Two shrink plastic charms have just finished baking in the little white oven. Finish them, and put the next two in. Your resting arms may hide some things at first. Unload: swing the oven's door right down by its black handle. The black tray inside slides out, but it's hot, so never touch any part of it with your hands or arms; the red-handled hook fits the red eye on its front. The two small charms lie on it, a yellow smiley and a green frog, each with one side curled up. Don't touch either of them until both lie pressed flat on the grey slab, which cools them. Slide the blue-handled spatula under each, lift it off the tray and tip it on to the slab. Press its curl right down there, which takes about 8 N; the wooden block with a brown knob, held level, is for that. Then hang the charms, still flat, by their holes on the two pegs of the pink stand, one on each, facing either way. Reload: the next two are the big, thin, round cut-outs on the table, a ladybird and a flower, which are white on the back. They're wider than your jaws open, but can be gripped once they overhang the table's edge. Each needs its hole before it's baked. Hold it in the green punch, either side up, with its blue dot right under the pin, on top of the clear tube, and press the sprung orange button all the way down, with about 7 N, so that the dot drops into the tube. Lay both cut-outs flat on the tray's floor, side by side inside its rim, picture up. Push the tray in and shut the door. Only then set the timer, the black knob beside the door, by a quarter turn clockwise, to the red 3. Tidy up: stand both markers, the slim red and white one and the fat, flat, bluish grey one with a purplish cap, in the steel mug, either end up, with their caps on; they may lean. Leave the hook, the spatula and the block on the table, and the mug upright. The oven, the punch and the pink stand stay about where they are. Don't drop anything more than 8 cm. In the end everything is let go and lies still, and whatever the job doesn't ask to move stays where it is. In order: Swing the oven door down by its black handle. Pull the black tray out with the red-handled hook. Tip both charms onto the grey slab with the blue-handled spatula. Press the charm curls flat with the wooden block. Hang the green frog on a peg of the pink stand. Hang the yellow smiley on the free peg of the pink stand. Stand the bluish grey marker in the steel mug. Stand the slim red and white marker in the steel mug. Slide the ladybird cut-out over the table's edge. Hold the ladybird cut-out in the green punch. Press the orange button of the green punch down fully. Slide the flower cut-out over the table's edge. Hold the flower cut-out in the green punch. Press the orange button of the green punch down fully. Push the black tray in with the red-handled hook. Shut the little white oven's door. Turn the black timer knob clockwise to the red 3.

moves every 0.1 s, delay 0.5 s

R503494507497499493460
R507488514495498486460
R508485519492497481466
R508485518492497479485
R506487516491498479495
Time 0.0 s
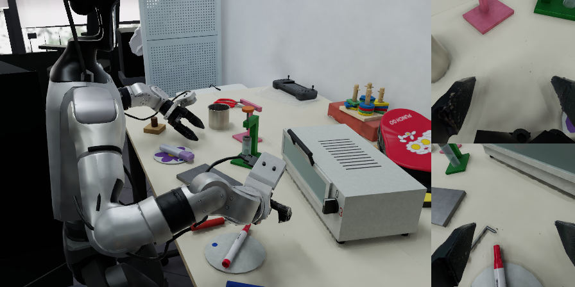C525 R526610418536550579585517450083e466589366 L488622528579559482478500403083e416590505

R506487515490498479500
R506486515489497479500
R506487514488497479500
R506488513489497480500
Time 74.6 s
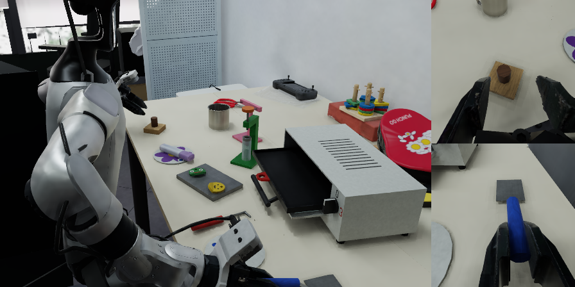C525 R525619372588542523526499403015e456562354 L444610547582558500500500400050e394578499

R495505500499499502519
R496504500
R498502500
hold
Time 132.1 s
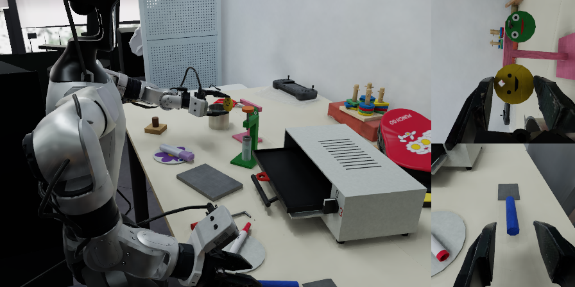C525 R517612370587543523527498404039e458550355 L509600533598515510486598488042e422576514

L500499498
hold
hold
hold
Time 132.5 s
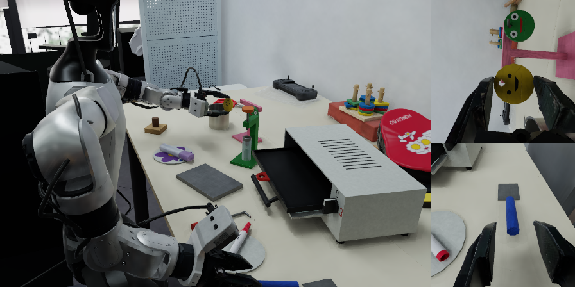C525 R517612370587543523527498404039e458550355 L510601533598516510486598488042e422576514

hold
hold
hold
hold
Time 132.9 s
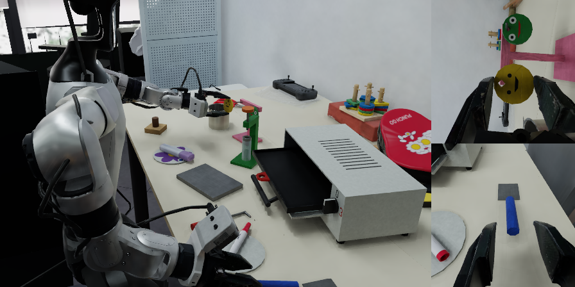C525 R517612370587543523527498404039e458550355 L510601532598517509485598488042e422576514

L503502501
L505503502
L507504503
L506507502
L504505501
L502504500
L501502498
L501501498
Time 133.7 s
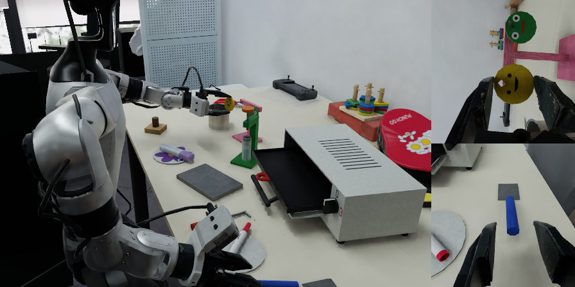C525 R517612370587543523527498404039e458550355 L511600533598516509485598488042e423576514

L502501498
L501501499
hold
hold
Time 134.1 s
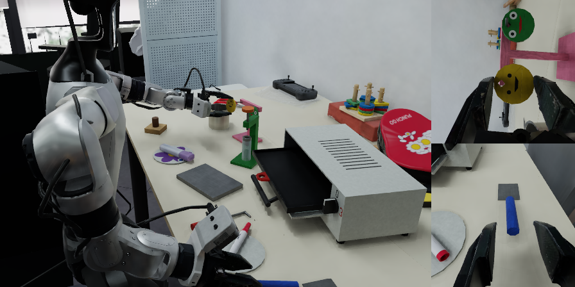C525 R517612370587543523527498404039e458550355 L512602534598516509485598488042e425577513

hold
hold
hold
hold
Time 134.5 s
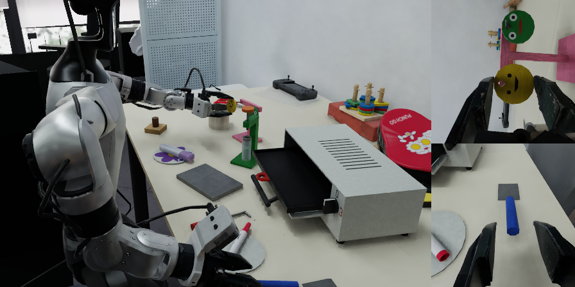C525 R517612370587543523527498404039e458550355 L512602533598516509485598488042e425577513

L502501500
L502502501
L503502502
L504502502
L504502502
L504502503
L502502502
hold
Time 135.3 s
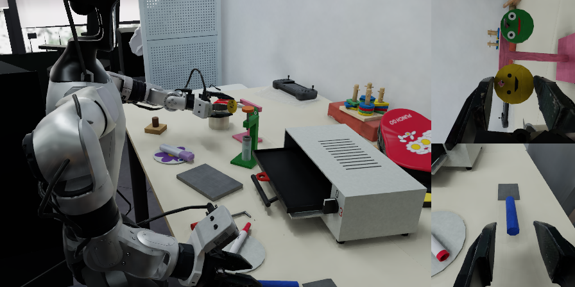C525 R517612370587543523527498404039e458550355 L513602534598516509485598488042e426578513

hold
hold
hold
L503501501
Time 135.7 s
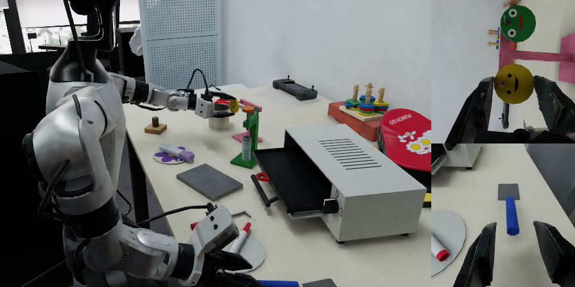C525 R517612370587543523527498404039e458550355 L514602535598516509485598488042e428579513

L505501503
L504501503
L504502504
L505502504
L504501503
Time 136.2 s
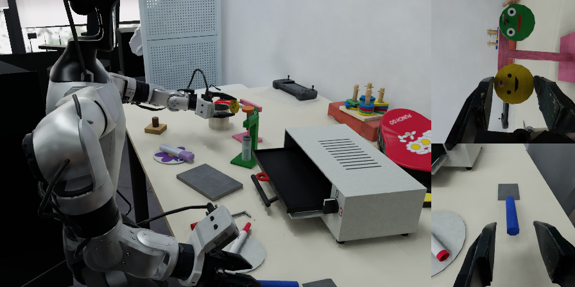C525 R517612370587543523527498404039e458550355 L514603535598516509485598488042e428579513

L501501502
hold
hold
hold
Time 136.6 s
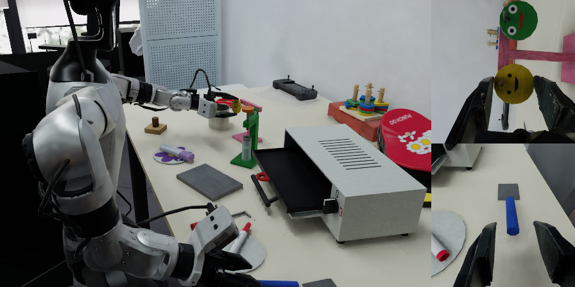C525 R517612370587543523527498404039e458550355 L516603536598516509485598488042e430579513

L501500499499500500521
L501500500499500500521
L500500500500500500512
hold
